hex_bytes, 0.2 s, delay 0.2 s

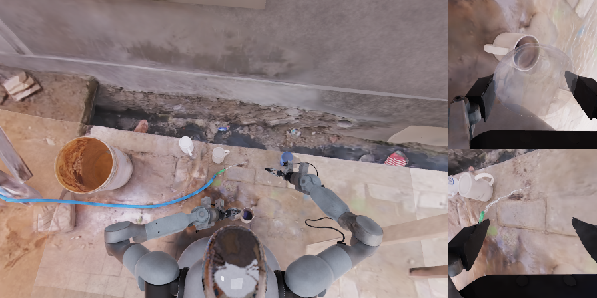R 277 1391 469, -51 72 47, 81 59 -2, 92. L 58 1410 218, 60 79 15, 76 -62 19, 74. Camera 1609, 0 92 40, 100 0 0

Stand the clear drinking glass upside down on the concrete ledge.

72B72C7FF9887CE8DC0008FB8998046498297BEA30
